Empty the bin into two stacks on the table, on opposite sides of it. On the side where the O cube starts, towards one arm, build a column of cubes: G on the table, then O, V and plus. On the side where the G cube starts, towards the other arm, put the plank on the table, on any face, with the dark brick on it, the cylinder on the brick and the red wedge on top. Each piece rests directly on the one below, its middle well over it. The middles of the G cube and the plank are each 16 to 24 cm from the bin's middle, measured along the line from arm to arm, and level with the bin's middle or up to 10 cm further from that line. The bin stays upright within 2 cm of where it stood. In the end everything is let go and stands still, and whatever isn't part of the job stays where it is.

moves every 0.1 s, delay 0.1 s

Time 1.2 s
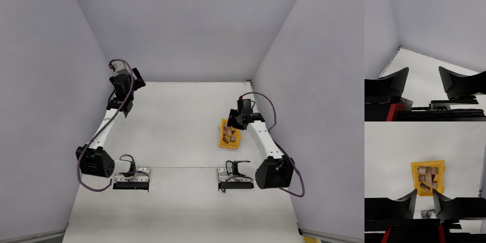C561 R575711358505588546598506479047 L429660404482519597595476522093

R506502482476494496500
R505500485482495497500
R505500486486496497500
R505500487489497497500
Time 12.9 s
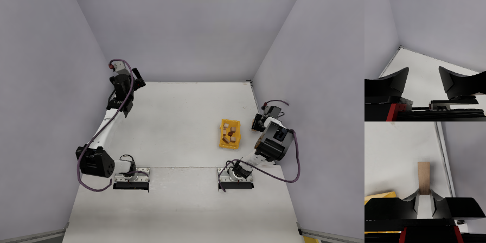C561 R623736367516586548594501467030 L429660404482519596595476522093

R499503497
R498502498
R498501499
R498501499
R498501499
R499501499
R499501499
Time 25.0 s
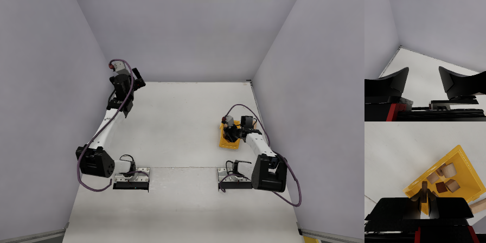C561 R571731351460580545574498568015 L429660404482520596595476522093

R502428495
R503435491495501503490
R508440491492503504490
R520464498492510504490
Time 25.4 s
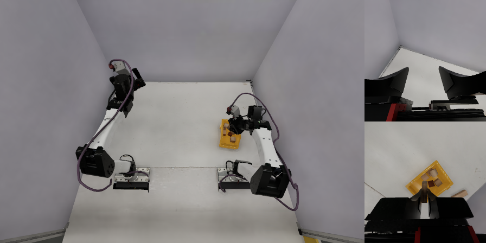C561 R573709354462578549574494567015 L429660404482520596595476522093

R529486505493515503490
R528503506495515503490
R532509509496518502490
R536511513498520502490
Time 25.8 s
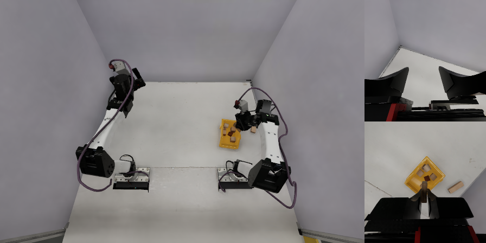C561 R581705355467581549582499557015 L429660404482520596595476522093

R532510514500518501490
R536511517500520501490
R538511520501522500490
R534507519502519500490
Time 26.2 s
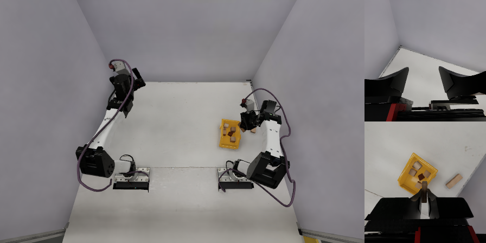C561 R589708358474581552591502542015 L429660404482520596595476522093

R538505522503520499490
R540501524504521499490
R539499523504520499490
R543500525504522499490
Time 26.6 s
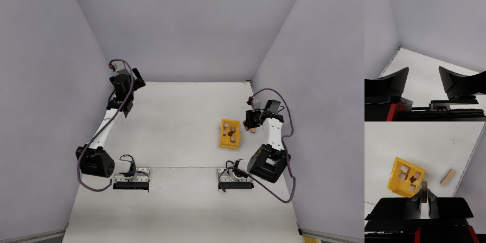C561 R599712362484582555597502525015 L429660404482520596595476522093

R547498527505523498490
R542495525506520498490
R546495527506522497490
R548494528506523497490
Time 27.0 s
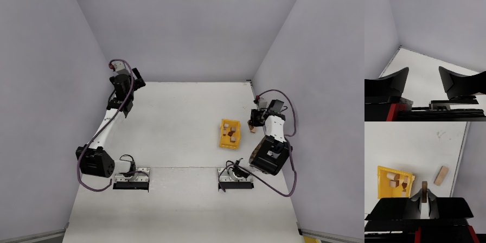C561 R608716366494583556600503507015 L429660404482520596595476522093

R544492527506520497490
R547497527506522497490
R547499526506523497490
R542498524506520497490
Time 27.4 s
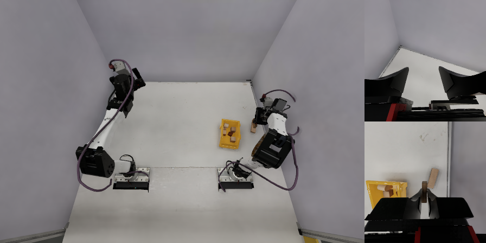C561 R617719371504583556599503489015 L429660404482520596595476522093

R532504519505517497490
R522506514505513497490
R516508512505511497490
R511513507503509498490
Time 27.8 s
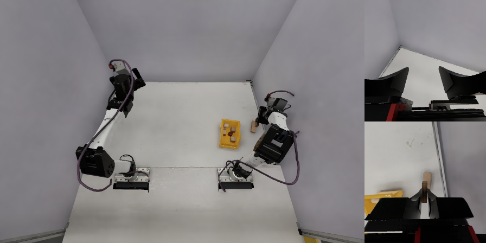C561 R623722374513582556597502476015 L429660404482520596595476522093

R507515505501507499490
R507512505501506499490
R507507506502505499490
R506506506503504499490
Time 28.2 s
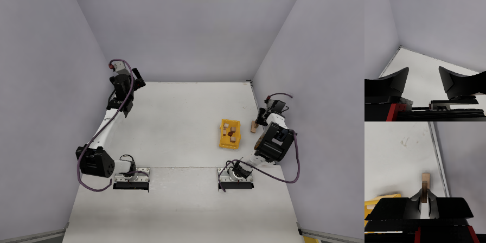C561 R624727374515582555596502470015 L429660404482520596595476522093

R505507506502503499490
R505508506502502499490
R505507506
R505507505
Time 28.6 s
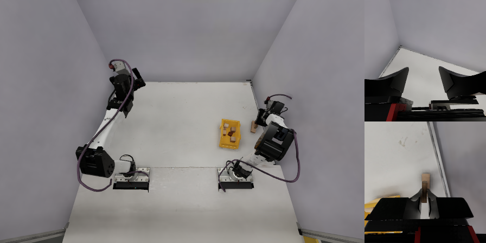C561 R625729374516582555595502469015 L429660404482520596595476522093

R505504505
R505502505
R505500505
R505500505
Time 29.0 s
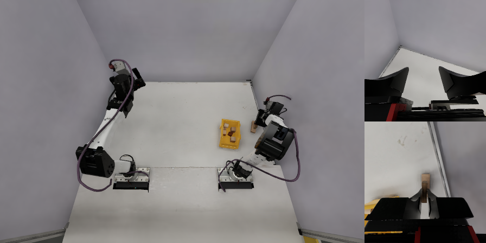C561 R625730374516581556595502469015 L429660404482520596595476522093

R504500504
R503500503
R502499502
R502498501
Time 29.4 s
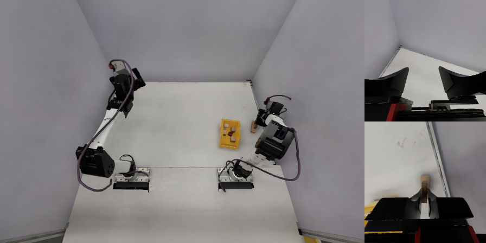C561 R625731375517581556595502468015 L429660404482520596595476522093

R501498501
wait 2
R501503500
R502508499502499499490
R502512498502498499490
R501515497502497500490
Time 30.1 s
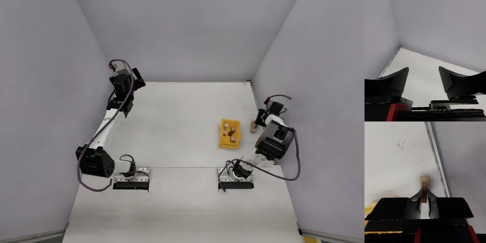C561 R626731376518580557595502468015 L429660404482520596595476522093

R500512497
R501506499502497500490
R501502499502497499490
hold
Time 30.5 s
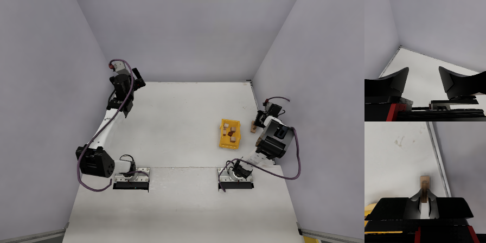C561 R626734376518580558595502468015 L429660404482520596595476522093

R500502498
R500502498
R500502498
R500503498
